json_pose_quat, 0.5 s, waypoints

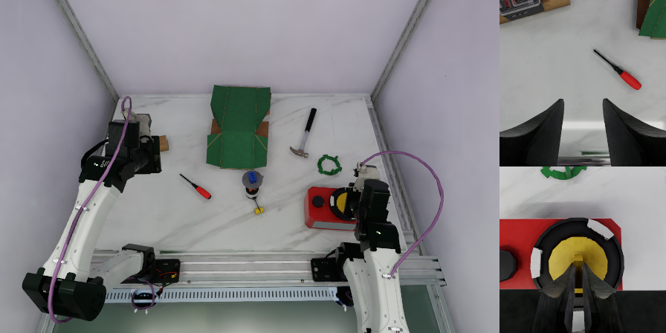R 187 -330 130, 78 -11 -62, -11 -99 3, 9. L 267 277 238, 70 0 -71, 0 -100 0, 44. Camera -184 -6 960, 51 -1 -86, -1 -100 0
{"right": {"position": [0.187, -0.330, 0.130], "rotation": [0.038, 0.898, -0.044, 0.436], "gripper": 0.009}, "left": {"position": [0.267, 0.277, 0.238], "rotation": [0.001, 0.925, 0.001, 0.379], "gripper": 0.044}}

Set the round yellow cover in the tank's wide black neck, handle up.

{"right": {"position": [0.182, -0.331, 0.118], "rotation": [0.031, 0.941, -0.054, 0.333], "gripper": 0.000}, "left": {"gripper": 0.043}}
